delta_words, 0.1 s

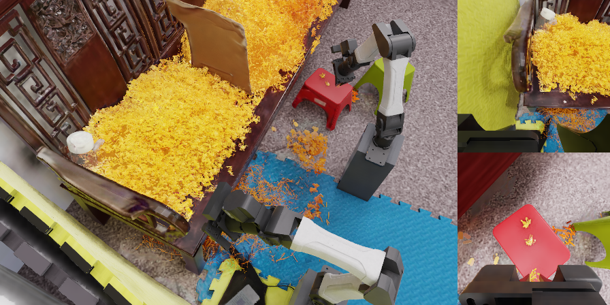R 481 1351 1133, -8 88 47, 98 0 19, 16. L -23 1022 366, -67 66 33, 44 0 90, 73. Camera 1592, 0 86 50, 100 0 0

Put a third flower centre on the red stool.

R right 4 down 25 away 10 tipaway 1 ccw 1 close 5 L right 0 tipaway 0
